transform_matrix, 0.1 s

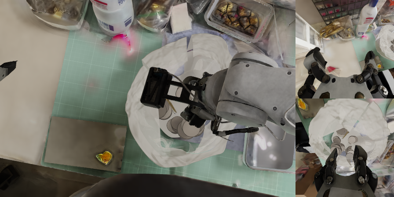R 357 -30 93, 3 31 -95, 100 -9 0, 51. L 360 351 233, 80 -20 -56, -25 -97 0, 120. Camera 184 22 1030, 17 3 -98, 19 -98 0
right matrix: 0.084 0.996 0.028 0.357 0.947 -0.089 0.309 -0.030 0.310 0.000 -0.951 0.093; gripper: 0.051
left matrix: 0.542 -0.250 0.802 0.360 -0.144 -0.968 -0.205 0.351 0.828 -0.005 -0.560 0.233; gripper: 0.120

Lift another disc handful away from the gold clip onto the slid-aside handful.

right matrix: 0.050 0.998 0.035 0.355 0.958 -0.058 0.282 -0.018 0.283 0.020 -0.959 0.089; gripper: 0.057
